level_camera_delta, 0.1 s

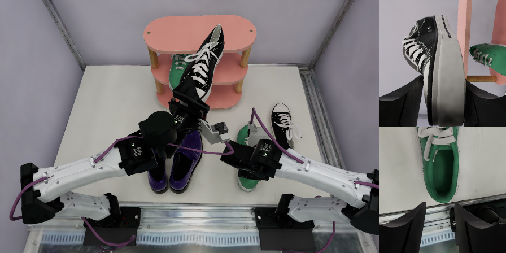R 193 797 293, 18 86 47, 98 -11 -17, 40. L -7 516 424, 52 -1 85, 0 100 2, 47. Camera 947, -2 86 51, 100 2 0

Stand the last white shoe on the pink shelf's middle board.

R511498508506501493499 L500500500500500500455
